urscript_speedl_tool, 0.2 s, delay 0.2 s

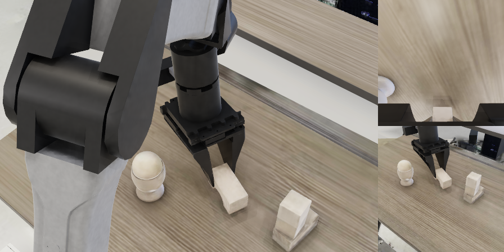R 44 555 414, 10 99 -12, 89 -4 45, 26. Camera 593, 0 74 67, 100 0 0

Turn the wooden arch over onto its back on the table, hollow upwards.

speedl(in_tool([0.062, -0.043, -0.162, 0.03, 0.61, 0.36]), a=5)
rq_move(202)
